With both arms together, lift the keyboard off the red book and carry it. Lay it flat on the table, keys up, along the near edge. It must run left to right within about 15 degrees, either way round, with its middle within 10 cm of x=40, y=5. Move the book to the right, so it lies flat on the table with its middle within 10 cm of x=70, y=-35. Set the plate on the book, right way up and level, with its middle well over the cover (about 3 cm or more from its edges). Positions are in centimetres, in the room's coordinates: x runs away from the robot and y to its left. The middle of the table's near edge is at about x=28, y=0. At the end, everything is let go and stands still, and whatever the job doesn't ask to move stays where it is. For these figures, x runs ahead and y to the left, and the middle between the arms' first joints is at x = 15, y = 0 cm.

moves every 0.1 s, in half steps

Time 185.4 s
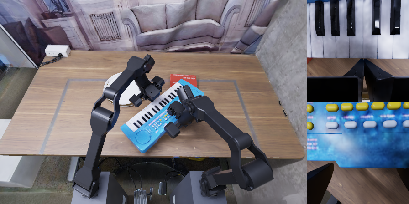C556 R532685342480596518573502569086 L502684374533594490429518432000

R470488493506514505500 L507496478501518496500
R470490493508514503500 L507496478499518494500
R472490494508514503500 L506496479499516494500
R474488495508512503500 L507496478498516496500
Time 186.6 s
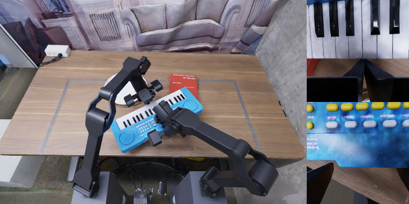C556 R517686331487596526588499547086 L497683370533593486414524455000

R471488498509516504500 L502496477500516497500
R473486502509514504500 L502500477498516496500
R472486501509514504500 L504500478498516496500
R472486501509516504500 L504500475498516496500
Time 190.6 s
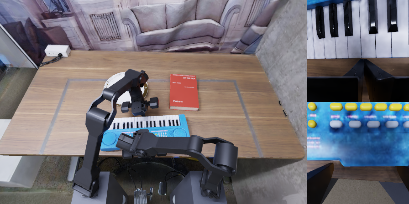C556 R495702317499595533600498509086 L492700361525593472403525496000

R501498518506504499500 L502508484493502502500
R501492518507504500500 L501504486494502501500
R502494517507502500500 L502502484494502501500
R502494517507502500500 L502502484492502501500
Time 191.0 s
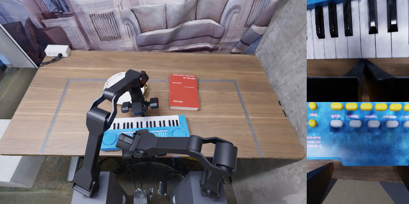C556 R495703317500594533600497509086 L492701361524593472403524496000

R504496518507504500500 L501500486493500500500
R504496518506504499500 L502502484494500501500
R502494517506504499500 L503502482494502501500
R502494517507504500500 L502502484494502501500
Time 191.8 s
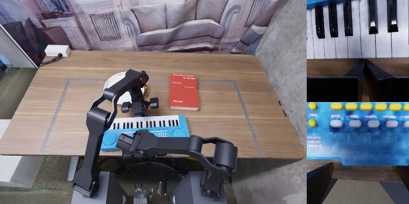C556 R495703317499594533600497509086 L492700361524593472403524496000

R501496518507502500500 L502500484493502500500
R502494517507502500500 L502502484494502501500
R502494517506504499500 L502502484
R502494517506504499500 L502502484494502501500
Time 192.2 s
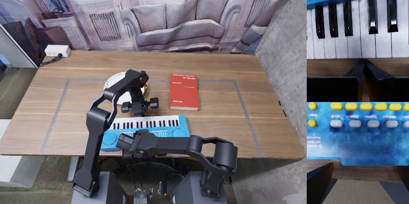C556 R495703317499595533600498509086 L492700361524593472403524496000

R500494517507502500500 L502502484493502500500
R501494518507502500500 L501502486493500500500
R502494517507504500500 L502502484494500501500
R504496518506504499500 L502502484494502501500
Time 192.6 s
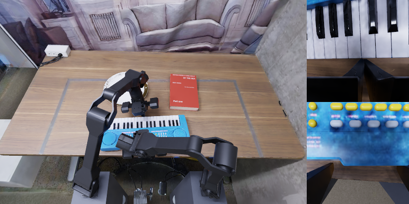C556 R495703317499594533600497509086 L492700361525593472403525496000

R504496518507504500500 L502500484494502501500
R502494517507504500500 L502502484493502502500
R502494517506504499500 L501502486493502502500
R502494517506504499500 L502502484494502501500
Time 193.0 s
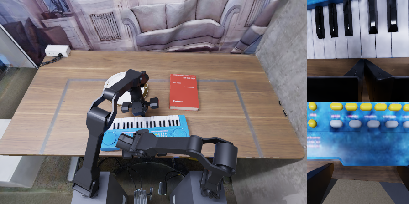C556 R495703317500594533600497509086 L492700361524593472403524496000

R501494518507504500500 L502504484493500500500
R502496517507504500500 L502502484493502500500
R505496516506504499500 L502502484494502501500
R502494517506502499500 L501502486494500501500
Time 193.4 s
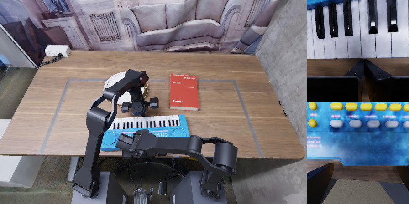C556 R495703317500594533600497509086 L492700361525593472403524496000

R501494518507502500500 L501500486494502501500
R501494518507504500500 L502500484494502501500
R502494517506504499500 L501502486494502501500
R504494505506504499500 L502502497493502500500
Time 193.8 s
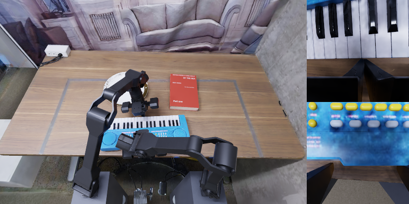C556 R495703317500594533600497509086 L492701361524593471403524496000

R503494492506504502500 L500500510493502500500
R509486482504502501500 L494490521496498502500
R512478474503500500500 L491482528502494504500
R523448480496492499500 L476448525516480505500
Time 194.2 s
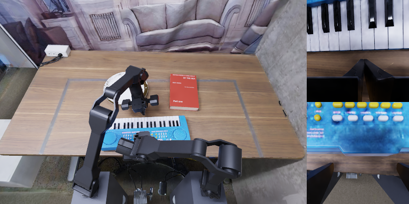C556 R496699314499593537600497508086 L491697364524592470403523493000

R533420490490486500500 L465420516525468506500
R543406532490494500488 L450418517527452508514
R547410565493504500488 L440428527527440508513
R543442607501518498479 L434458531520434507531
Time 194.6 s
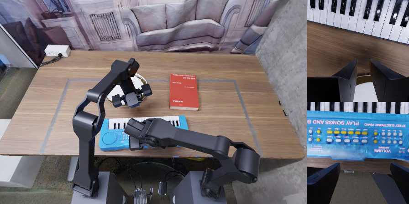C556 R504682322499595530600498510067 L481683368525597496409522464019

R534474628507524498488 L430476537514430505516
R531494638508526493473 L430496537510430503531
R532492641509522492492 L428500539511430498520
R530494640509518492475 L426512539510432497533
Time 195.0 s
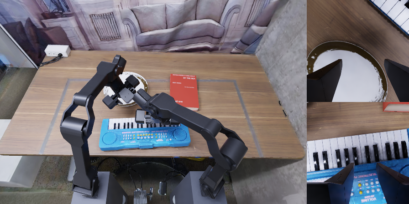C556 R510680349507594534600495493031 L467682376520597515435525428061

R531494638508514493494 L424518541511432496519
R532498641507510490479 L430542537510446497520
R533500640507506490500 L438560533507462498507
R533508637507504488487 L460554520503484500506
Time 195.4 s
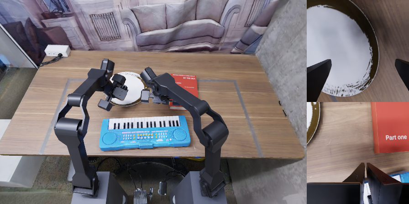C556 R515681377514592537599489488006 L454690383515595527463531412087

R531512636506504489500 L477542510500494500500
R529520619504506491492 L492520504
R525524601502508494500 L497506500
R519524569500508497500
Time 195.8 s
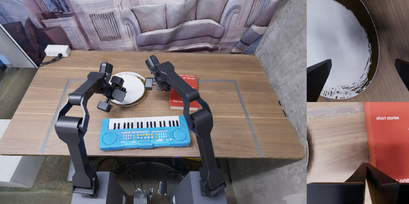C556 R520686399520590538598485484000 L453694384514595527464531412086

R514516545501506498500
R509506522
R506502509
hold
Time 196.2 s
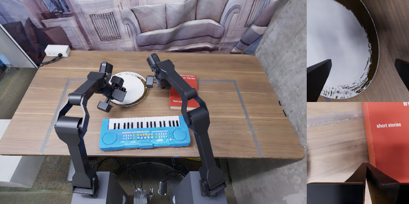C556 R521688402521590537597485482000 L453694384514595527464531412086

hold
hold
R503496502
hold
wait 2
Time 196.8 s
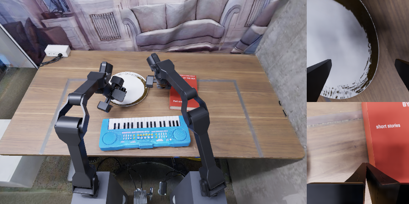C556 R521688403521590538597485482000 L453694384514595527464531412086

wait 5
R498516499497500500500 L500504503
R497534498494500498500 L502506507502500501500
R496560495490500497500 L504510508503498502500
R498578496487500498500 L503512510
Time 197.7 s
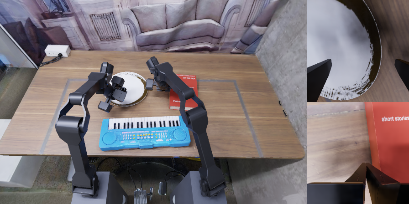C556 R521696402523592533597482483000 L453695385514595528464531412086

R511558496487502498500 L504512508
R528530496488506499500 L504512508500498503500
R544504505496510499500 L502506507
R551498508500512500500 L500502503
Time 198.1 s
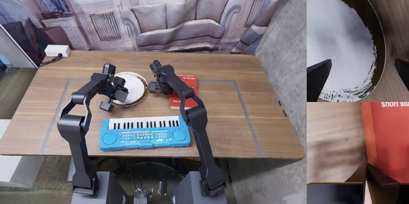C556 R526702402524593527596481480000 L454697386512595529464531412086

R560498513502514501500 L500502500
R571498518502516501500
R579494521502518501500
R576494522503518500500
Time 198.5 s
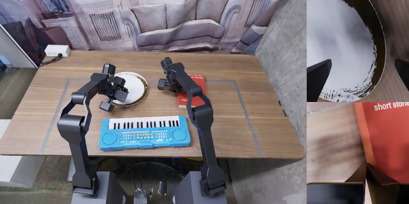C556 R540701405526593525593482469000 L454697386512595529464531412086

R574496521504516501500
R576496519504516501500
R577496517504516501500
R577496517504516501500
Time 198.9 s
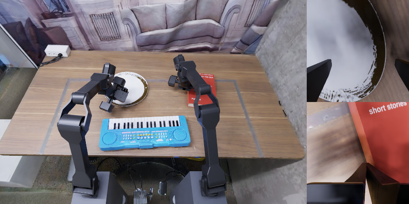C556 R554701409528593525589484458000 L454697386512595529464531412086

R562498514504512501500
R547496510504510501500
R524500505
R510500503
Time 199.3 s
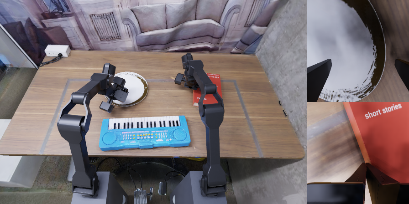C556 R562700411529592525587485453000 L454697386512595529465531412086

hold
hold
hold
L502502501
L502506504
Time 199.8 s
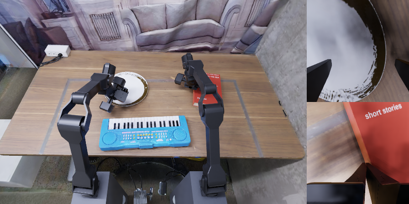C556 R562700411529592525587485453000 L454697386512595529465531412086

L500506503
L502506504
L502506504
L500506503
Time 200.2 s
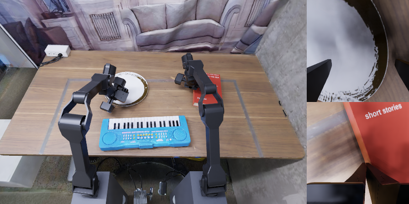C556 R562700411529592525587485453000 L454699387512595529465531412086

L500506503
L499506502
L499508502
L498508499
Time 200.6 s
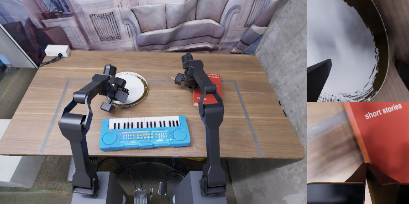C556 R562700411529592525587485453000 L454700387512595529464531412086

L499506502
L498508499
L500506500
L500508500
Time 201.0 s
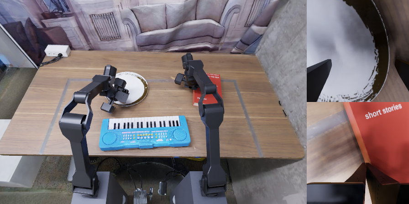C556 R562700411529592525587485453000 L454701387512595529464531412086

L500506500
L498506499
L498508499
L498506499
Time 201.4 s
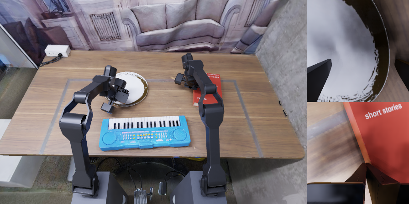C556 R562700411529592525587485453000 L454701387512595530464532412086

L500500500
L500500500
hold
hold
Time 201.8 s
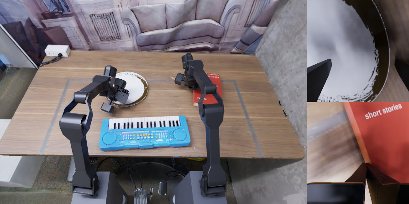C556 R562700411529592525587485453000 L454701387512595529464532412086

hold
R488490499 L499500502
R477480500 L499496504
R474448488503496500500 L502496511504500498500
R479424474504494501500 L504494515508500496500
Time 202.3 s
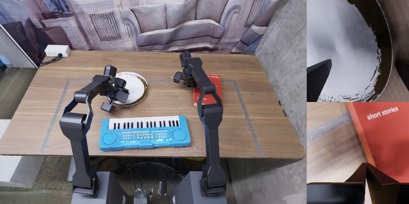C556 R559694410530592526587485453000 L454701388512594530465533412086

R501412446508484506500 L507492518515500494500
R525406424512478511500 L510490520520500493500
R549428404515472516500 L508488523527500488500
R559452397518468519500 L511486526531500486500
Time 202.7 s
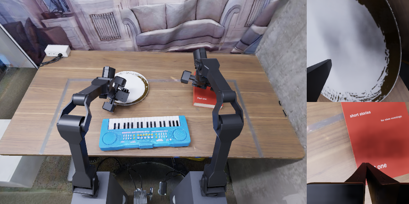C556 R566677394517591537594496466000 L456699392518588544467548418086

R567464393523468512500 L508488523532500487500
R500500500500500500500 L500500500500500500500
R500500500500500500500 L500500500500500500500
R501498488 L496504499
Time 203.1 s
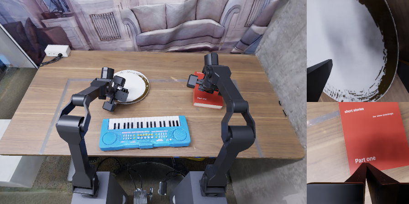C556 R571675388511590542596501472000 L456700393519587545468549419084

R514496478505492504500 L496506499
R495494504
R494498501 L498504499
R496498499 L497504500
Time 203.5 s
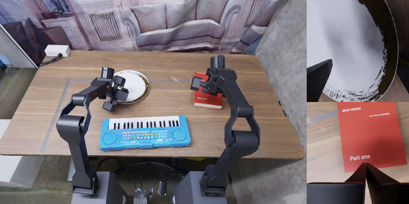C556 R572674386510589544596502474000 L456700393519587545468549419084

R496500499
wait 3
L497500498
L498496496
L498494499
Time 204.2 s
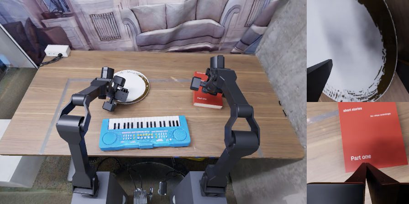C556 R572674386510589544597502474000 L455700393519588544469548418084

L500494500
L501494506
L502496507
L507498508
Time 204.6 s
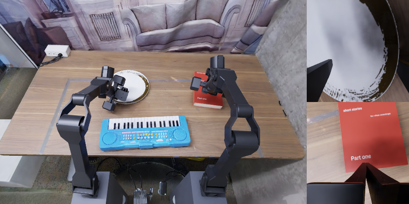C556 R572674386510589544597502474000 L456699394518588544468548418084

L504500508
L503498510
L504498508
L506498509
